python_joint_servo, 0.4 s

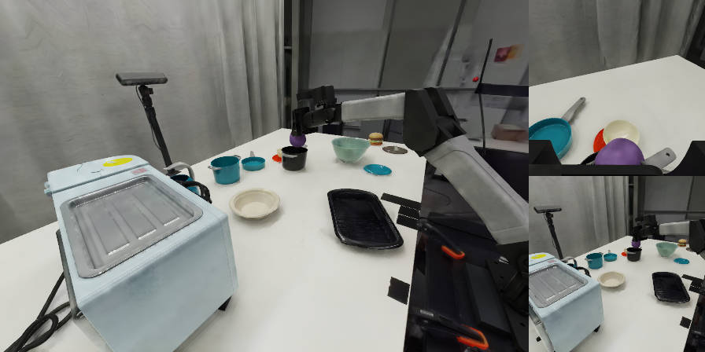R joints -30 143 132 -7 -1 -1, 610 -347 152, 83 -46 -31, -48 -88 1, 44. Camera 265 423 388, 50 -73 -46, -84 -54 -5
arm.servo_j([-0.521, 2.504, 2.304, -0.120, -0.018, -0.013])
arm.gripper.move(0.044)

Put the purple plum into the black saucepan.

arm.servo_j([-0.508, 2.545, 2.362, -0.140, -0.009, -0.002])
arm.gripper.move(0.038)
